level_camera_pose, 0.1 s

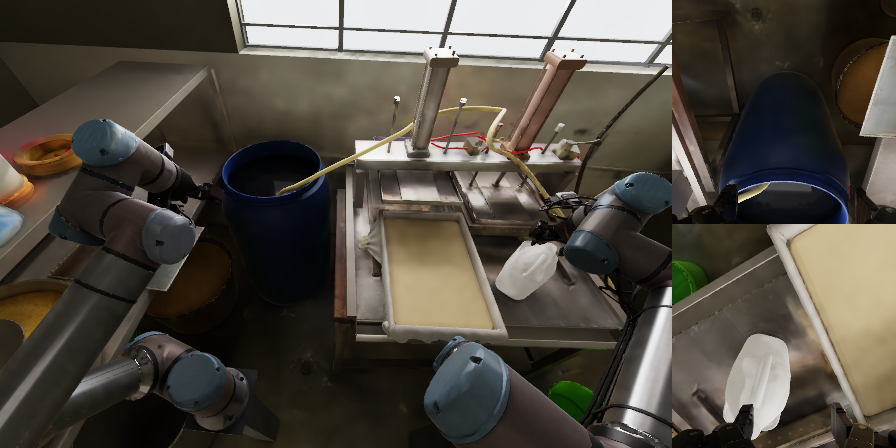R 602 592 463, 17 93 33, -87 -2 50, 65. L -342 499 531, 6 86 51, -100 3 7, 88. Camera 934, 1 74 67, 100 -2 0
R650648366517593533413498550065 L414625383506586551400503507088

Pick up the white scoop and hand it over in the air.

R659659366521595523427500568055
